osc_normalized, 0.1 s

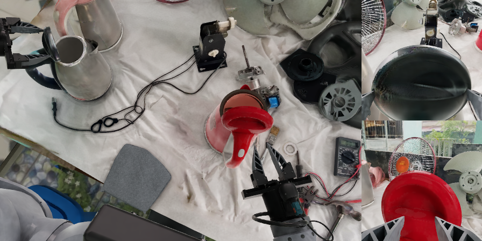R 289 -125 321, 84 52 -13, 52 -85 1, 26. L 387 494 259, 57 -67 -47, -77 -64 -1, 82. Camera 97 -5 942, 30 11 -95, 34 -94 0

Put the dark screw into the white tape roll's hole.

[0.000, 0.000, 0.000, 0.000, 0.000, 0.000, 0.37, -0.021, 0.024, 0.024, 0.025, 0.015, 0.001, -1.00]
